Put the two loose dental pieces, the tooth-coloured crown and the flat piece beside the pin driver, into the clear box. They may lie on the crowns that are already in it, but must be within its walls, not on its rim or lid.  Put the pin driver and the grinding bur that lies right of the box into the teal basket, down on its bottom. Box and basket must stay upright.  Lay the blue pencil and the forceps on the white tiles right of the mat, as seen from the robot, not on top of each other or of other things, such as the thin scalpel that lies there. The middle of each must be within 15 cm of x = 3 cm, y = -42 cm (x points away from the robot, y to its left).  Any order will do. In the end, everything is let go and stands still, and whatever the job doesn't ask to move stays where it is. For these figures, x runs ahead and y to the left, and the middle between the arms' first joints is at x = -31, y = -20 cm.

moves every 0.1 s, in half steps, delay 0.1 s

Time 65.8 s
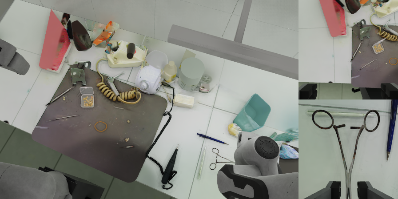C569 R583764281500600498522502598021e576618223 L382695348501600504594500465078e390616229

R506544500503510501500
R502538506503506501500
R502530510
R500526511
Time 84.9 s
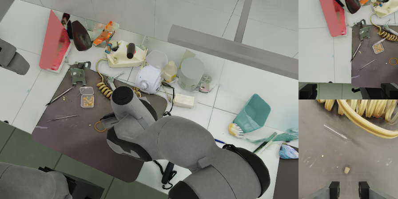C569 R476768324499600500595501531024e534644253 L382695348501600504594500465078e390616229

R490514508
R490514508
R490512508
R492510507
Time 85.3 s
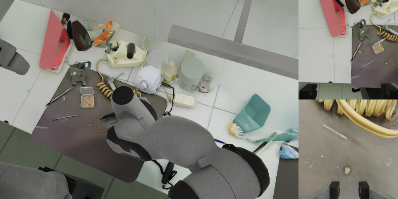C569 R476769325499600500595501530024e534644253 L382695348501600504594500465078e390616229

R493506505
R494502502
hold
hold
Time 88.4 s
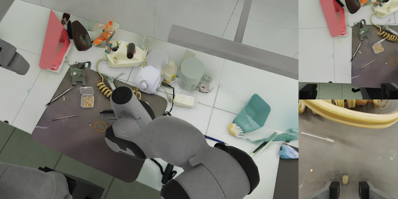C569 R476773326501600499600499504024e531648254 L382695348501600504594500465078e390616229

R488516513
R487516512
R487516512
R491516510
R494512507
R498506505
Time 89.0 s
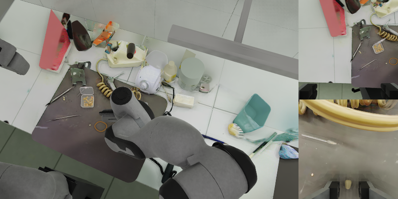C569 R474775327499600500600501504024e530649255 L382695348501600504594500465078e390616229

hold
hold
R500496500
hold
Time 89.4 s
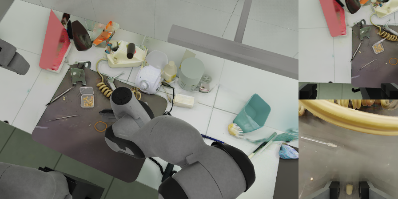C569 R474776327499600500600501504024e530650255 L382695348501600504594500465078e390616229

R501498497
R503498497
R503498497
R503498497
R503498497
R503498497
R503498497
R503498497
R503498497
R503498497
R503498497
R501498497
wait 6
R502500499500500500481
R502500499500500500481
R500500500500500500493
hold
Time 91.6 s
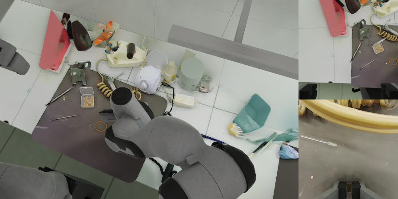C569 R474776327499600500600501504006e530650255 L382695348501600504594500465078e390616229

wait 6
R500484500
R498466501
R489444504503500501500
R481428506504500500500
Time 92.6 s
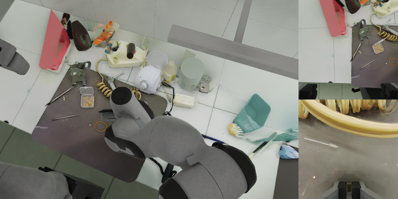C569 R474773328499600502600501504006e530648254 L382695348501600504594500465078e390616229

R461430511506502500500
R445440514508502499500
R428462520510502498500
R419480528510502498500
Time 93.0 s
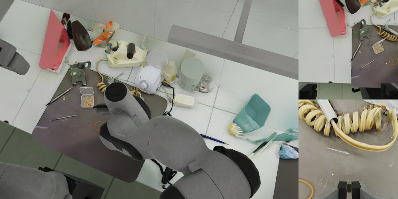C569 R469763330498600506600502503006e529645251 L382695348501600504594500465078e390616229

R416496538512502497500
R415510545512502497500
R413520550512502497500
R411524553512502497500
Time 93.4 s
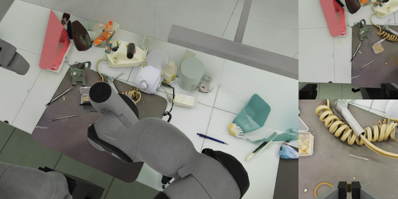C569 R456759333498599514600502503006e523648250 L382695348501600504594500465078e390616229

R410524556514502498500
R408522556514502498500
R407522557514502498500
R410524556514502497500
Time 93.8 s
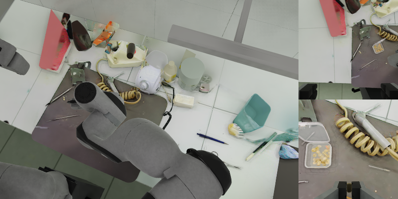C569 R446759338498598520600502502006e518654251 L382695348501600504594500465078e390616229

R431524547510502498500
R440530544510502498500
R448532543508502499500
R452532541507502497500
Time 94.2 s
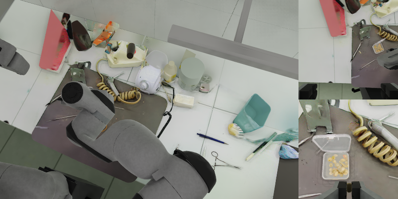C569 R436761342498597525600502502006e512663251 L382695348501600504594500465078e390616229

R457530537506502498500
R465532531
R473532528
R480534525
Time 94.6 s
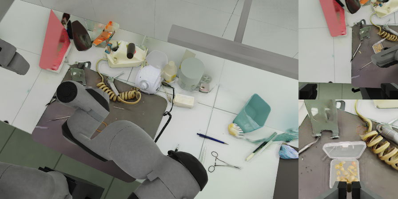C569 R431763345498596527600502501006e509670252 L382695348501600504594500465078e390616229

R483534522
R484532519
R485532517
R487526516
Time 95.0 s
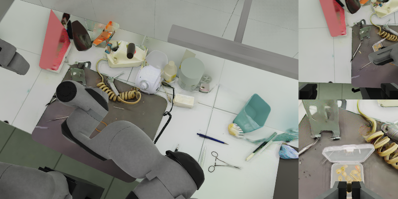C569 R430766347498596527600502501006e508675253 L382695348501600504594500465078e390616229

R488520513
R489516511
R490512508
R492512507
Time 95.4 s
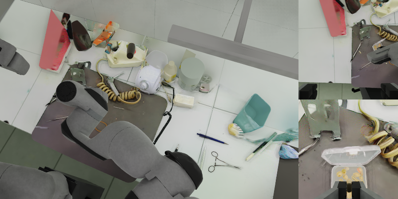C569 R430767348498596527600502500006e508678253 L382695348501600504594500465078e390616229

R492512507
R492510507
R492506507
R494500507
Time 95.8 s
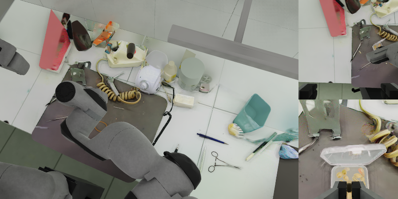C569 R429769349500596527600500500006e507680253 L382695348501600504594500465078e390616229

R497496503
R501494502
R502496499
R501498497
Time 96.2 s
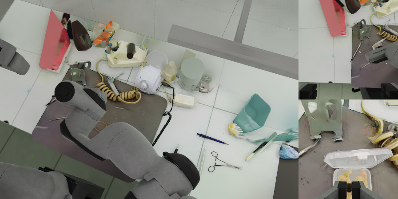C569 R428769350499596528600501500006e507682253 L382695348501600504594500465078e390616229

R503498497
R503498497
R503498497
R503498497
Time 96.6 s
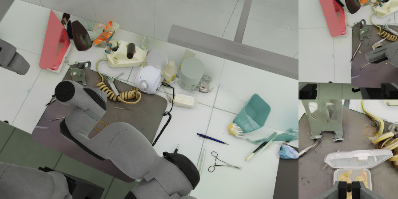C569 R428769350499596528600501501006e507682253 L382695348501600504594500465078e390616229

R503498497
R503498497
R503498497
R503498497
R503498497
R503498497
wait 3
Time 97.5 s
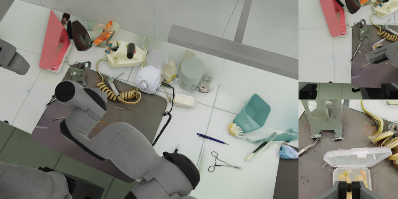C569 R429769349499596527600501501006e507682253 L382695348501600504594500465078e390616229

R500500500500500500510
R501500502501500502510
R499502503501500502508
hold
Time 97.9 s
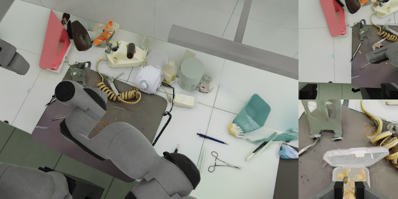C569 R429769349499596527600500501014e507681253 L382695348501600504594500465078e390616229

hold
R496502501
R496502501
hold
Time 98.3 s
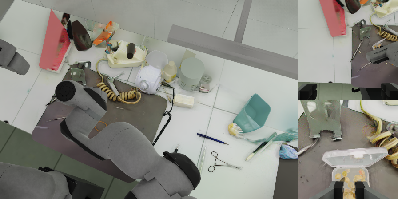C569 R429769349499596527600501501014e507681253 L382695348501600504594500465078e390616229

hold
hold
R503484490
R505466481
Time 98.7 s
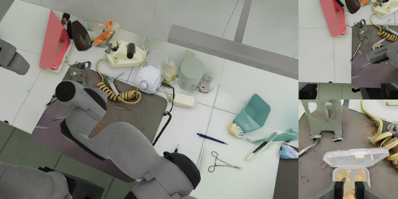C569 R429769349499596528600501501014e507680253 L382695348501600504594500465078e390616229

R525458460497498499521
R544454443493498499521
R564464429490498496513
R578476421486498497500
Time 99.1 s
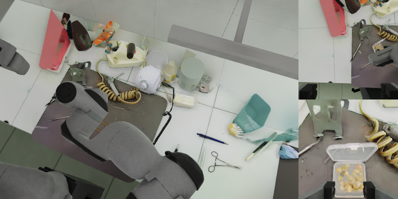C569 R431765346498596527600502502036e509673252 L382695348501600504594500465078e390616229

R584486414484496498500
R585492412484494498500
R583492411484494498500
R581490411484494498500
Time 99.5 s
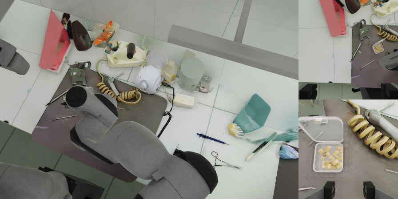C569 R441764337499598521600501503036e514659250 L382695348501600504594500465078e390616229

R579490412485492500500
R578490415485492500500
R578490417485492500500
R579492418485492500500
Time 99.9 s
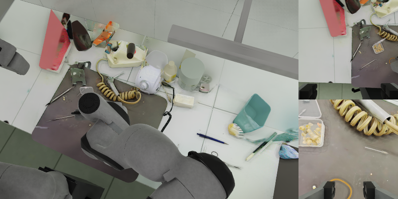C569 R452765326499599514600500506036e520649248 L382695348501600504594500465078e390616229

R577492419487492501500
R574494423487492501500
R551494440491494499500
R546496447491494499500
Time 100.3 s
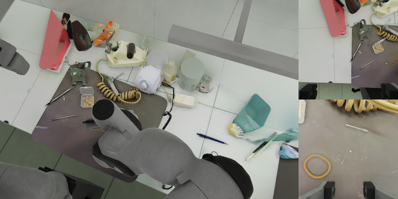C569 R463765316499600507600500508036e526641246 L382695348501600504594500465078e390616229

R539498452492496501500
R536500455492496501500
R529500465494496502500
R524504473496496501500
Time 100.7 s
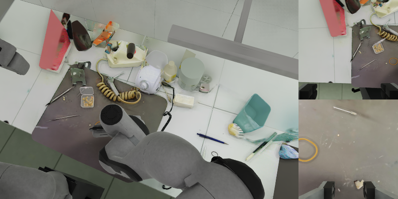C569 R469766310500600503600500509036e529637244 L382695348501600504594500465078e390616229

R515506479
R511508480496496501500
R508510484
R507510486
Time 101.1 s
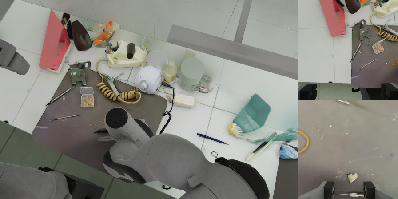C569 R473767307499600502599500510036e530636244 L382695348501600504594500465078e390616229

R506508489
R506510489496496501500
R504508490
R500504494
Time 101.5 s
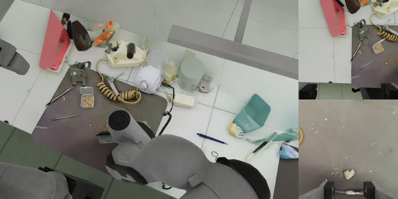C569 R475769305499600501599500511036e531636244 L382695348501600504594500465078e390616229

R497502497
R493500499
R493498499
R494498500
R496500500
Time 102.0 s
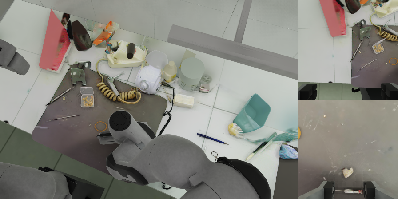C569 R475770304499600500599501511036e531636244 L382695348501600504594500465078e390616229

hold
hold
hold
R496510510
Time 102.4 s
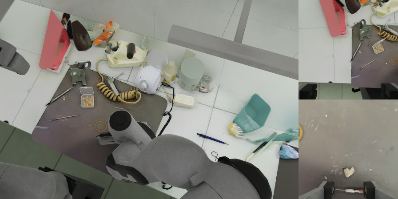C569 R475769304499600500599501512036e531636244 L382695348501600504594500465078e390616229

R496518517
R494524522
R492528523
R493532520
R493534516
R495532515
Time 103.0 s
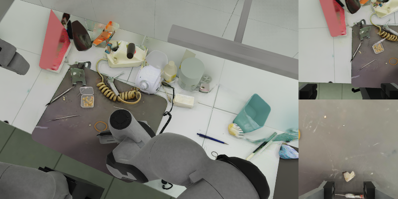C569 R474772305498600500599502512036e531638246 L382695348501600504594500465078e390616229

R495528515
R497524514
R497520514
R497518514
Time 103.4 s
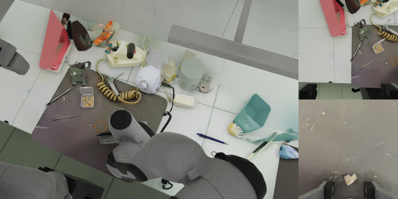C569 R474774305498600499599502512036e530639247 L382695348501600504594500465078e390616229

R497518514
R499516513
R499516513
R499516513
R499518513
